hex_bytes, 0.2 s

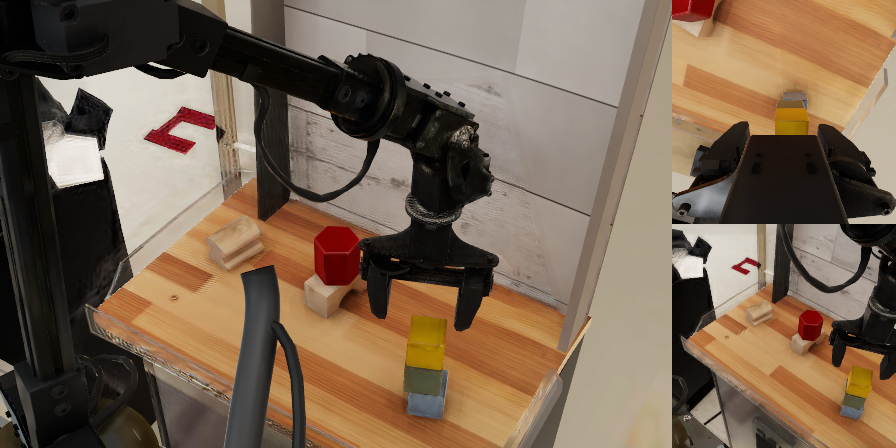R 67 474 460, -1 100 0, 98 1 -17, 55. Camera 585, 0 65 76, 100 0 0

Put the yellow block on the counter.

7EE811805800800800000
